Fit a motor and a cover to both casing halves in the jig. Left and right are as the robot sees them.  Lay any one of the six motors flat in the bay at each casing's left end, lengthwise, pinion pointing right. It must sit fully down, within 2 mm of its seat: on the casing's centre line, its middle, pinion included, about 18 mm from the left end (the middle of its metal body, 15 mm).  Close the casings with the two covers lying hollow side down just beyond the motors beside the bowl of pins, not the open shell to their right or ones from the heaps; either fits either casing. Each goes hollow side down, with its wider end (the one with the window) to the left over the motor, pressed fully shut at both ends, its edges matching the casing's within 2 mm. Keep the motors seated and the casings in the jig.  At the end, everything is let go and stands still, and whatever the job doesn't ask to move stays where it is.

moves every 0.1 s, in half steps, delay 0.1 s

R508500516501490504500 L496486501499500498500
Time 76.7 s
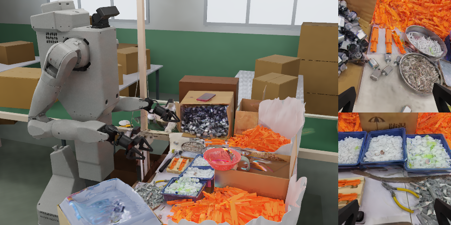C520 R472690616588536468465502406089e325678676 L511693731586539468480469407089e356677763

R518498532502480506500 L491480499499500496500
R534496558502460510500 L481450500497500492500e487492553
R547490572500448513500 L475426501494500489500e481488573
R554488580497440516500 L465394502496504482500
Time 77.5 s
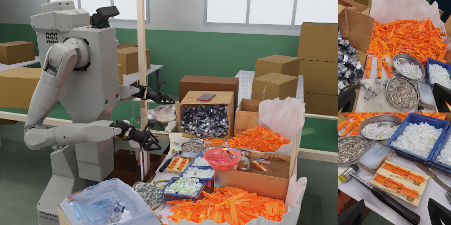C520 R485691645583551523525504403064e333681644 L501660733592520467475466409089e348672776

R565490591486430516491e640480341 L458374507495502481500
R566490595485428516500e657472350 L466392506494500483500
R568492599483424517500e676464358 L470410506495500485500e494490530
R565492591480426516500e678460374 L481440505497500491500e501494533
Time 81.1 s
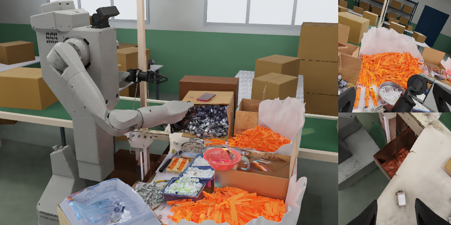C520 R503704715465581547580500559044e434656626 L491627735594500465467466412089e345668787

R512536504
R506530498
R500526500e508490499
R496514506e509488497
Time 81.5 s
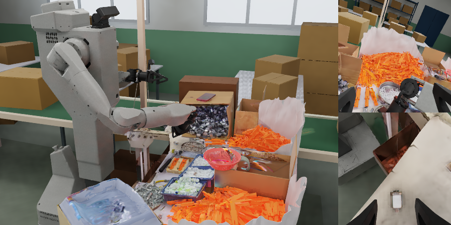C520 R505711716464582545578500562044e437654629 L491627735594500465467466412089e345668787

hold
R512486498
R508490499
R504494501
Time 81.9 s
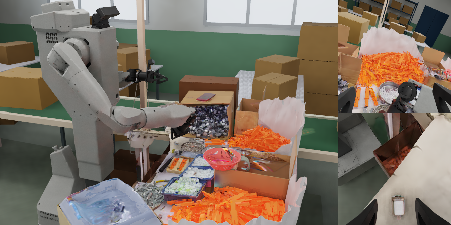C520 R504713717463582544578501563044e437653629 L491627735594500465467466412089e345668787

R503496501
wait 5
R503514503500496500500
R506526504
R505530509498496501500
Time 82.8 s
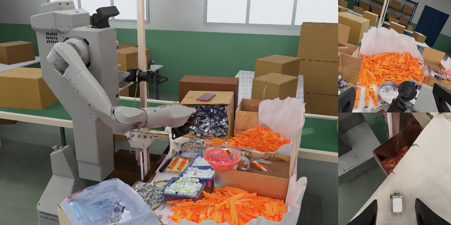C520 R505714716463582545577500563044e438653629 L491627735594500465467466412089e345668787

R500530511
R497520510e509494507
R498508505e506492498
hold
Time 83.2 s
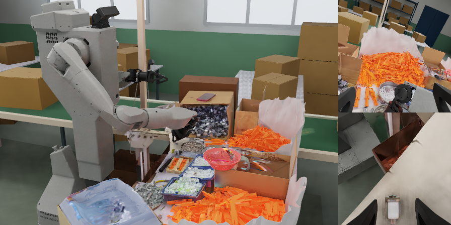C520 R505719717462582543576501565044e439653632 L491627735594500465467466412089e345668787

R504496501
hold
hold
hold
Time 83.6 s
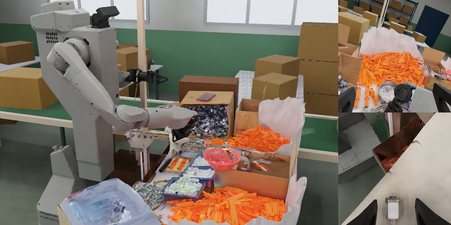C520 R505718717462582543576501565044e440652632 L491627735594500465467466412089e345668787

R502508499
R501514497
R501518496
R498516501
R497516503
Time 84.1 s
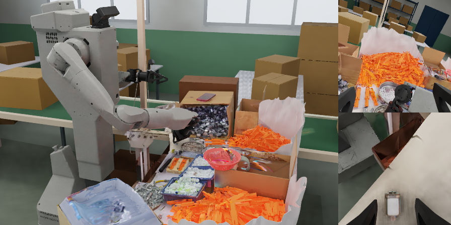C520 R506720716462582544577501564044e440652632 L491627735594500465467466412089e345668787

R496516506
R495514504500498500495e504494501
R495510504500498500495e506494498
R496502501500498500490
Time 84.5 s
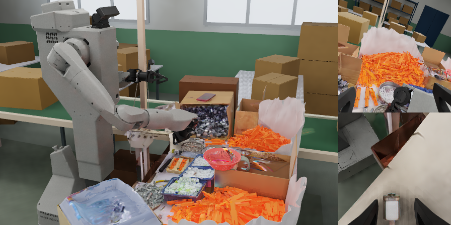C520 R506722717462582543576501565041e440652633 L491627735594500465467466412089e345668787

R500500500500500500490
R498500501500500500490
R498502501500500500490
R500502500500500500490
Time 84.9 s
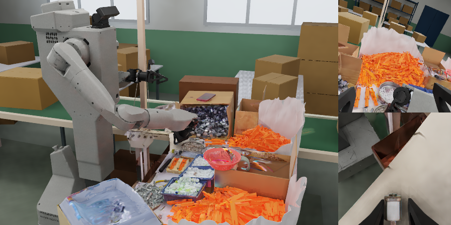C520 R506722717462582543576501565026e440652633 L491627735594500465467466412089e345668787

R498500501500500500490
R500500500500500500490
R500502500500500500495
R498500501500500500495
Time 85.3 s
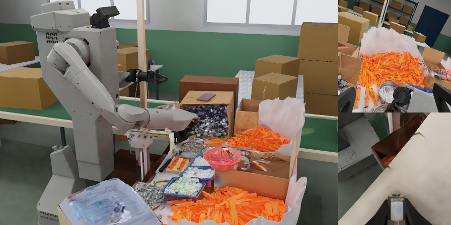C520 R506722717462582543576501565019e440652633 L491627735594500465467466412089e345668787

R498500501500500500495
R500500500500500500505
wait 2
R500476500
R500452500
R502418489500504500500
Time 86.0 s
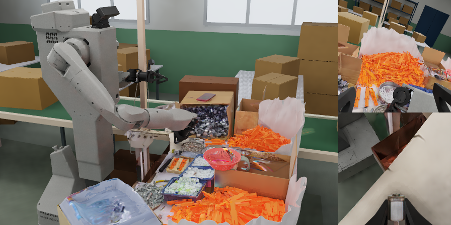C520 R505721718462582543576501565019e440651631 L491627735594500465467466412089e345668787

R508398474499510498500
R511420424495532493500
R509452382491550493500
R498484358488560496500e417492370
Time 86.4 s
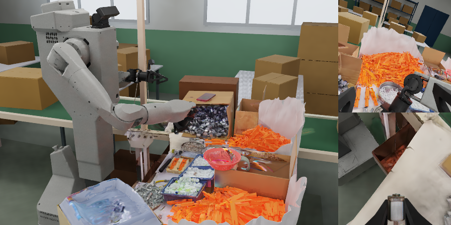C520 R506703713469583547583499556019e438648621 L491627735594500465467466412089e345668787

R491502380489548500500e425496399
R490502378490550497500e419498406
R493498415493534498500
R494498407493540498500
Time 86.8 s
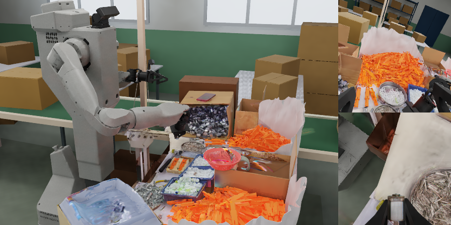C520 R506703691486587548596500527019e426647603 L491627735594500465467466412089e345668787

R497498439496530499500
R490498412494538500500
R495500387490550502500
R489496374490554502500
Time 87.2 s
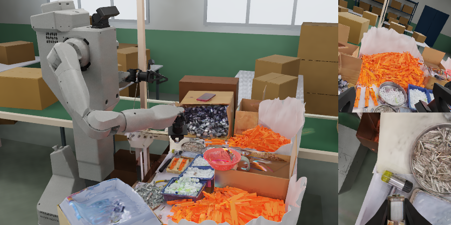C520 R506702677500589546600500500019e416646594 L491627735594500465467466412089e345668787

R490514395491542503500
R489530428494530502500
R491532474499514503500e472520504
R489532498
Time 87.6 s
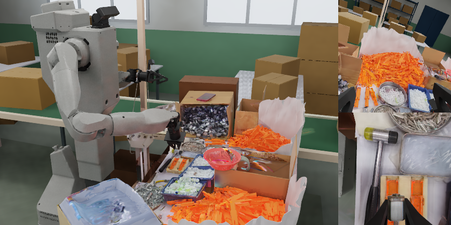C520 R506704658512591539596499473019e404646587 L491627735594500465467466412089e345668787

R497526503
R503518503
R504514501
R502514499
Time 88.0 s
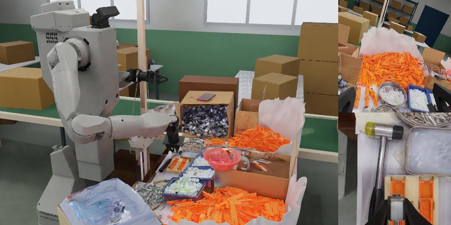C520 R505709658511591540596501472019e402649588 L491627735594500465467466412089e345668787

R502516499
R500518500
R501512502
R501506502
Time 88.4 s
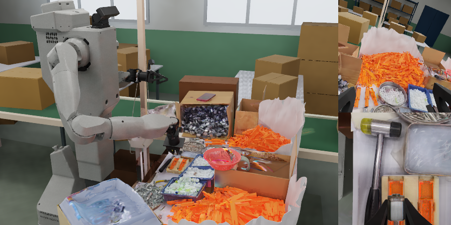C520 R505711658511591539596501472019e402649589 L491627735594500465467466412089e345668787

hold
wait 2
R503508501
R503514503500502500500
R504516505500504500500
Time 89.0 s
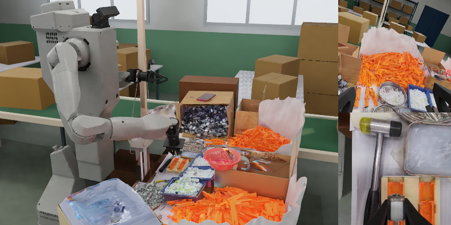C520 R505713658511591539596500472019e402650589 L491627735594500465467466412089e345668787

R502518506
R500518506500504500500
R499516504
R495516504
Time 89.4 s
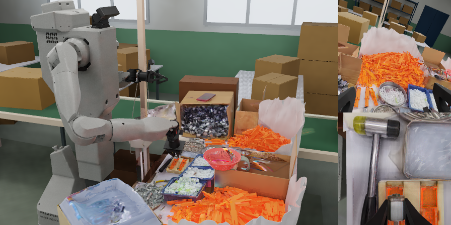C520 R506716659512591539595500470019e402652591 L491627735594500465467466412089e345668787

R494514502
R498510505
R500508506
R503506508
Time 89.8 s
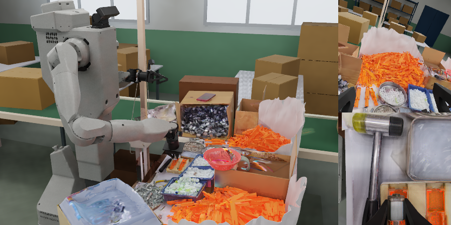C520 R505718660512591539595500470019e402653592 L491627735594500465467466412089e345668787

R501508508
R500506506
R499504503
hold
